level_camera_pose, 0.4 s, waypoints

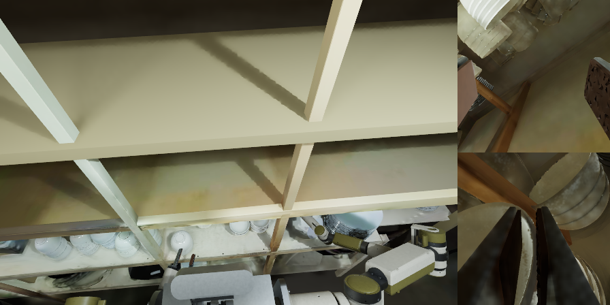R 278 1123 660, -33 39 86, 77 63 1, 8. L -233 1133 350, 19 0 98, -73 -67 15, 67. Camera 1289, -2 75 66, 100 3 0
R569781415467539586577563501008 L442783337519500598427433515067

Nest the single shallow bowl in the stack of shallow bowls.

R569782415467541585578563500000 L442783337519500598427433514066
